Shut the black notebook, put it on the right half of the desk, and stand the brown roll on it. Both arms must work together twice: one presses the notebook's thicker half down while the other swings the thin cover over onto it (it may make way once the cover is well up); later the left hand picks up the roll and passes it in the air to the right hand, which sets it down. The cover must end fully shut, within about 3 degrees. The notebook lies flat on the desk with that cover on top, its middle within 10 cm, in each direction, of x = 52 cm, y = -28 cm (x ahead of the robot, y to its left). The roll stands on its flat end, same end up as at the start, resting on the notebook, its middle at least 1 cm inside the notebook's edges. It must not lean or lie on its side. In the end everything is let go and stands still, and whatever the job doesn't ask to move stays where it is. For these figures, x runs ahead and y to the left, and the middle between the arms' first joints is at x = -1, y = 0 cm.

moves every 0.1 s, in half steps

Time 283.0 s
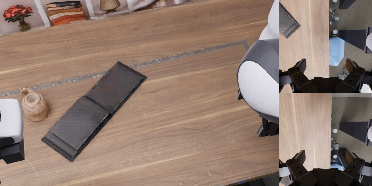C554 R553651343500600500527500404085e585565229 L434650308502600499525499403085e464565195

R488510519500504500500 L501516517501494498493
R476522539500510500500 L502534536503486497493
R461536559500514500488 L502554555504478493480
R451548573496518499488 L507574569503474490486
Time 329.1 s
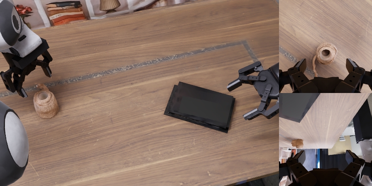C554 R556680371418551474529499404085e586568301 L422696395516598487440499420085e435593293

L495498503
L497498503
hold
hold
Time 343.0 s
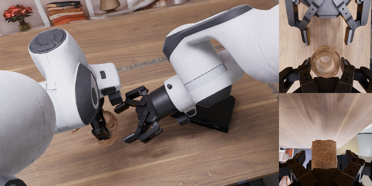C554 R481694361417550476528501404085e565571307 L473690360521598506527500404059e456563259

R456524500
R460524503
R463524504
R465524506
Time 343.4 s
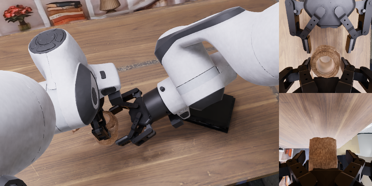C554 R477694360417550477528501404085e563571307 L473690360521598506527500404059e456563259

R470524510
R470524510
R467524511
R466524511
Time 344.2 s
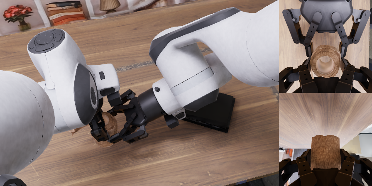C554 R474694360417550478526501404060e562572307 L472690360521598505527499404059e456563259

R478524504498498501460 L503496505
R480524504498498501460 L503496505
R484524504498498501460 L507496504
R487524502 L511496505
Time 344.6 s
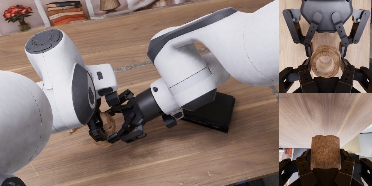C554 R473694360416550477527501404060e562572307 L471691360521598505527499404059e455563259

R489524503 L511494505
R489522503 L511494505
R489522503 L511494505
R489522503 L511494505
R489522503 L511494505
R489522503 L511494505
R489522503 L511494505
R489522503 L511494505
R489522503 L511494505
R489522503 L511494505
R489522503 L511494505
R485524500498498499519 L511494505
R482526497498498499519 L511494505
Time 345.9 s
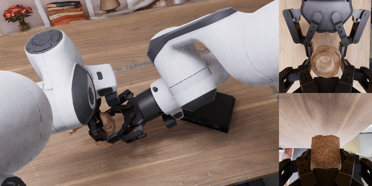C554 R473694360417550477527501404063e562573308 L471691360521598505527499404059e455563259

R482526497498498499519 L511494505
R484524497498500499513 L511494503
R490518505
R497512510 L497500497
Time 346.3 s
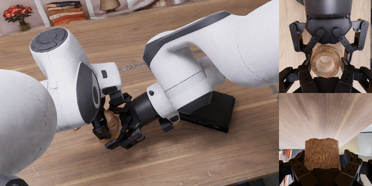C554 R471696358417550475528499404079e561574309 L474690361521598506526501403059e456563259

R498508512 L493502496
R499506510 L493502496
R500506508 L493502496
R498506506 L493502496
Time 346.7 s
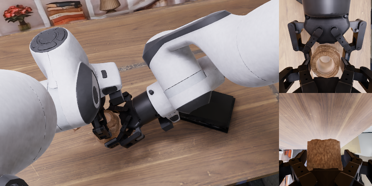C554 R471697359417550476527499404079e561574309 L473690361521598506526501403059e456563259

R499506502 L493502496
R500504500 L495502494
L497502495
hold
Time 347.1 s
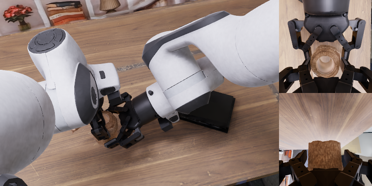C554 R470698359417550476527499404079e560574310 L473690360521598506527500404059e456563259

hold
hold
hold
hold
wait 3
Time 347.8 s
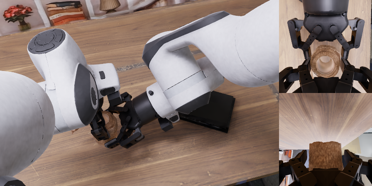C554 R471698360417550476527500404079e560574310 L472690360520598506527501404059e456563259

R500498500500500500460
R500498500500500500460
R500498500500500500460
R500498500500500500460
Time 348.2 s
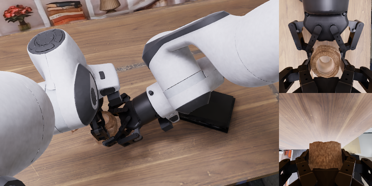C554 R471698360417550476527500404062e560574310 L472690360520598506527501404059e456563259

R500498500500500500460
R500498500500500500460
R500498500500500500460
hold
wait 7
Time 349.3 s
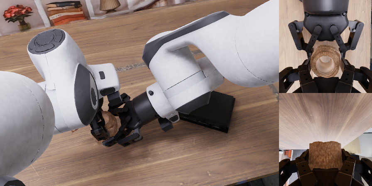C554 R471698360417550476527500404062e560574310 L472690360520598506527501404059e456563259

L502500501498500499527
L502500501498500499527
L502500501498500499527
L502500501498500499520
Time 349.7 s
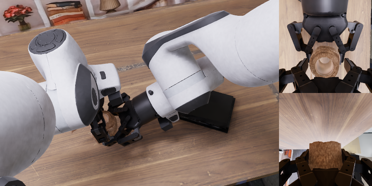C554 R470697360417550477527500404062e560574310 L473690360520598506527501404081e456563259

L498500501500500500508
L496500501
L496500501
L496500501
L496500501
L496500501
L496500501
hold
L492474500
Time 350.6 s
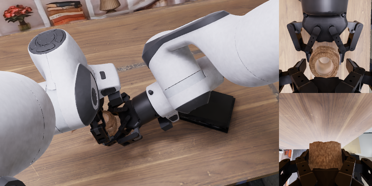C554 R470697360417550477527500404062e560574310 L473690360520598506527500404085e456563258

L486450498
R518500501 L470428489
R534500506 L456414481
R547500510 L443412473
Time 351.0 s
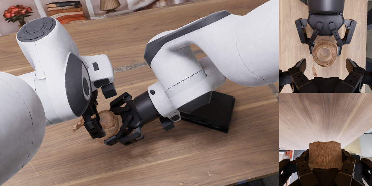C554 R472698361417550477526500403062e561574310 L469681359521598506528500404085e456561253

R540496506 L454436474
R556492508 L446456465
R572492511501494502490 L438472456
R589492516501492502490 L426478447
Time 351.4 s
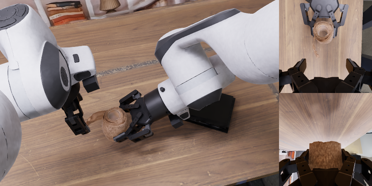C554 R479699364416550478525499403062e563574310 L461673356521598506529500404085e456559246

R578492513501494502490 L440484455
R578494517501494502490 L451486460
R580496520501494502490 L463486464
R585496523502492501490 L467488465
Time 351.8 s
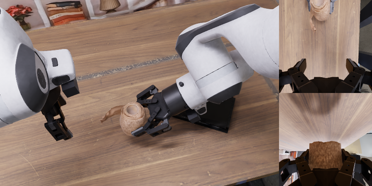C554 R491699368416550478525499403062e567574311 L453671352521598506529500404085e455559241

R590498533502494501490 L477492472
R590498541501494502490 L485496479
R589498545501494502490 L492498485
R586502547501494502490 L498500487
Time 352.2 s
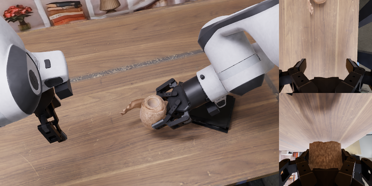C554 R504698374417551479525500403062e571574312 L450670350521598506529500404085e455558239

R586508549501494502490 L497502489
R584514548499492504490 L497500489
R583520550499492504490 L498500493
R585524552497492503490 L499498496
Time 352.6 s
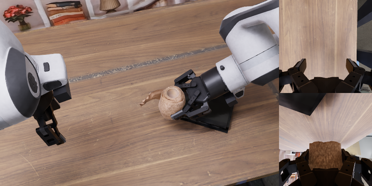C554 R517697381417551479525501403062e575576314 L450670349520598506527500404085e455558238

R584526554497494503490
R586526555497494503490
R586526553497494503490 L503500503
R586526553497492503490 L503502503
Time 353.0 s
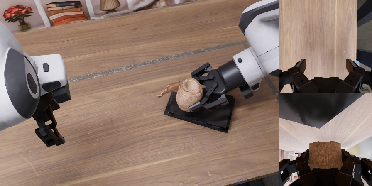C554 R530699388416551479524501403062e579579318 L450670348520598506527501404085e456558238

R581540549497492503490 L503502503
R570550544497492503490 L501502504
R558558536497494503490
R546556526497492503490
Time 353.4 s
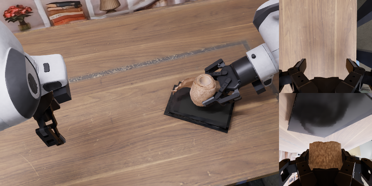C554 R540703394416551480524501403062e583585323 L450670348520598506527501404085e456558238

R531556515497492503490
R520550510499492504490 L501502504
R513544504499492502490 L501502504
R510536503499492502490 L501502504
